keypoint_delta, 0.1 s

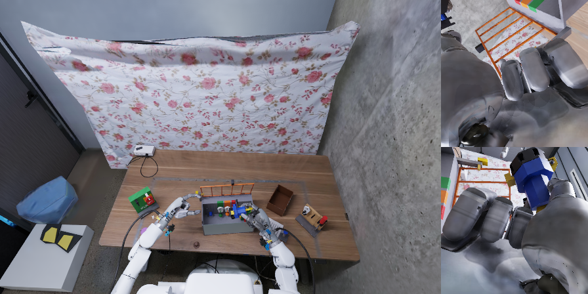R 88 1008 465, -94 -34 9, 1 -27 -96, 33, tips -54 -139 234, -51 -183 235, -22 -137 133, -3 -139 130, 16 -145 125. L -126 1049 516, 96 30 0, -5 15 99, 71, tips -85 123 222, -85 207 221, -35 144 124, -15 144 123, 4 153 118. Camera 1332, -1 76 65, 100 2 0

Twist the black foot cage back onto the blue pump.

R533495491498515486494531550t500500500i500500500m500500500 L475507527499501507500505498t500500500i500500500m500500500
